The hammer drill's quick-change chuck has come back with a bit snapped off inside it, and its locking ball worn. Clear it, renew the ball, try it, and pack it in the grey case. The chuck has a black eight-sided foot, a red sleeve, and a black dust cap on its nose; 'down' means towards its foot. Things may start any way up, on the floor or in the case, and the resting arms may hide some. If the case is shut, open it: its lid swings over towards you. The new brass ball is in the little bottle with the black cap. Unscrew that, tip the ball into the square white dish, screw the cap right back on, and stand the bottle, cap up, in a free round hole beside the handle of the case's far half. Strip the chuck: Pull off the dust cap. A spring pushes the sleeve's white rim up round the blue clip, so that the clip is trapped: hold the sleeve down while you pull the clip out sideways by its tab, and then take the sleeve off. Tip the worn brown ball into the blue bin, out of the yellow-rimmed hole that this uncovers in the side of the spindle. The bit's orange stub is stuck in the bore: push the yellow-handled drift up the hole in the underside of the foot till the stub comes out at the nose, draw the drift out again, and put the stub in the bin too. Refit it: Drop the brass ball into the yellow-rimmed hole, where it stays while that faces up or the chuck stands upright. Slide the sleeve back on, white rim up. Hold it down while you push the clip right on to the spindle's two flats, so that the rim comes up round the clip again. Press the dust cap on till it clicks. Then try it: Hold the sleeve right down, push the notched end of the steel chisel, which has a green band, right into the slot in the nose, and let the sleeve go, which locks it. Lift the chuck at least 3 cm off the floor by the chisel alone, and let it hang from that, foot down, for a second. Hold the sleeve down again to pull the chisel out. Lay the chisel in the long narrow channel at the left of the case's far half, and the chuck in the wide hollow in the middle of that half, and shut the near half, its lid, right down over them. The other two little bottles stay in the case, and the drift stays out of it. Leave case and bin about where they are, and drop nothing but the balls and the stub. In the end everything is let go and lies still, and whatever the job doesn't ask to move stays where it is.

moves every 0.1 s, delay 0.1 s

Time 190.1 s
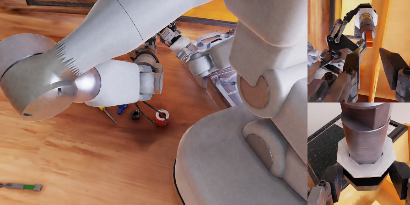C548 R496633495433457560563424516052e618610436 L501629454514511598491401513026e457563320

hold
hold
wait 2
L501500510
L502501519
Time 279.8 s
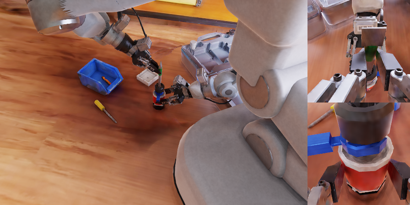C548 R504703437414548520523500597052e640612429 L509663437575564486482500402014e448563375

R504505501 L501469502
R504505501 L494471499
R503505501 L487469497
R503504501 L485471498
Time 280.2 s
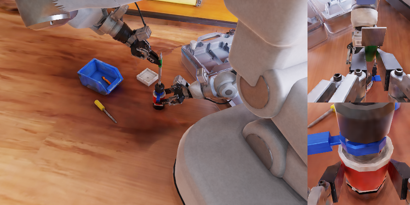C548 R504703437414548520523500597052e640612429 L508651435576564485481499402014e446558370

R502501500 L484480498
R502500500 L483487496
R502499500 L483491497e497488497
R502499500 L485492499e497488500
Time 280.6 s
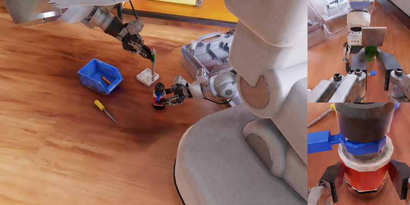C548 R504703437415548520523500597052e641612429 L501644433576564486481500402014e444553366

R502499501 L487495498
R502499501 L489496498
L491496499
R501499501 L492496500
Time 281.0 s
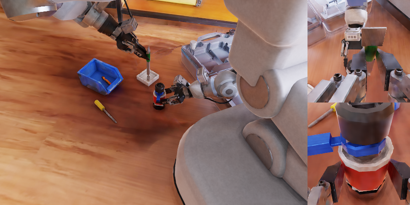C548 R504703437415548520523500597052e641611429 L497642431576564485481500402014e443550365

L494497501
R501497501 L496498503e499492505
R501495501 L498498503e498491506
R501495501 L498499502
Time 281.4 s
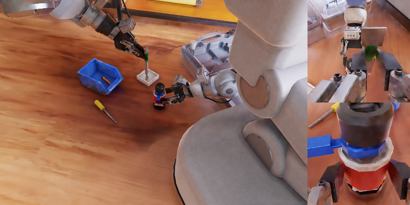C548 R505702437415548520523500597052e642611429 L496642431576564486482500402014e443548365

R501497501 L499499503
R500498501 L500498503
L500498503
L500498503
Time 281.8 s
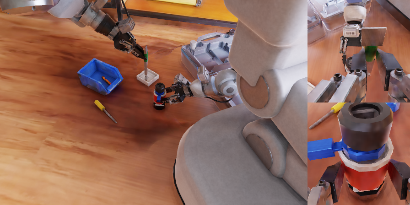C548 R505701437415549520523500597052e643611430 L496642431575564486482500402014e443547365

L500498503
L500499503
L500499502
L500499502
L500500502
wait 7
R502486505500499498490 L507498502496497499490
R505472510500499496490 L514496503491494497490
R502461512500499497490 L517496502489494497490
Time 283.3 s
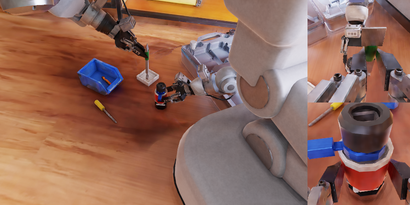C548 R508700439418553520523499597052e645609432 L498641432577562486485496401014e443547366

R496457514499497497490 L514498502489494498490
R498459518499496496490 L514498502490493497490
R503463526500496494490 L514499502490493497490e500497510
R498472515500497497490 L508501499493496499490e500494509
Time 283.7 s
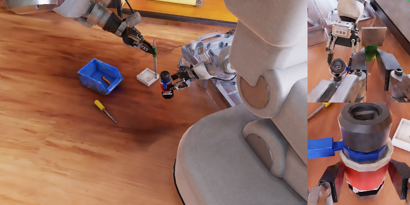C548 R514691447424563516520498598052e652604440 L504639434581556486495482402014e443549370

R497472513500497498490 L507501500493497499490
R506475515499496494490 L510499503491494497490
R510472526500496492490 L513500503489494497490
R500475517501498497490 L507501499493497499490
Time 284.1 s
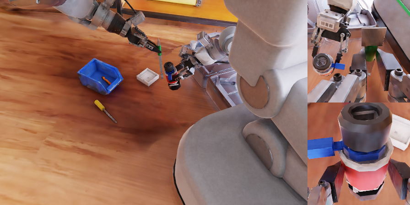C548 R520685454433573513515497599052e655598447 L509638436584552486502471404014e444548373

R501477513500498497490 L507501500493497498490
R511481514499496493490 L510500502490494497490e502498511
R515477526500497492490e501474529 L512502502489494497490e502498513
R503480518501498497490e497478525 L505502500493497499490
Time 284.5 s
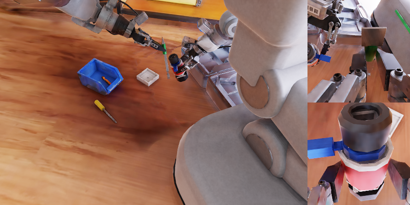C548 R527680462442581510512497599052e657592454 L513638437587547486507459409014e444549376

R505483513501497496490 L506501501493496498490
R515486512499497492490 L509501503490494497490
R519484522501497491490 L511503502489495497490
R507486516502497496490 L506502500493497498490
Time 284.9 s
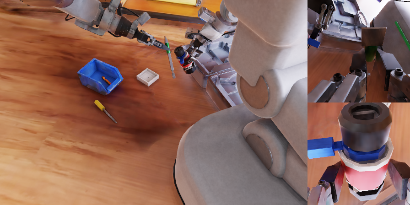C548 R535676469452587508510497599052e657581464 L516638439590542487512448415014e445550379

R509489514502497495490e489462528 L506502501493497498490
R518491513499497492490e485451532 L508502502490495497490e503501509
R522488523502496490490 L511502503489494496490e503502511
R510490517502497495490 L505503500493497499490
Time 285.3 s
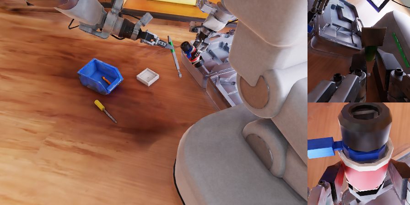C548 R544674475463593506507496600052e653564476 L520638441592536489515438423014e446552382

R511494513501497495490 L504503501493497499490
R519495513499498492490e481459518 L507503503490495497490
R524493521501498490490e476451519 L510504503489495496490
R512493517502497494490 L506503500493497498490
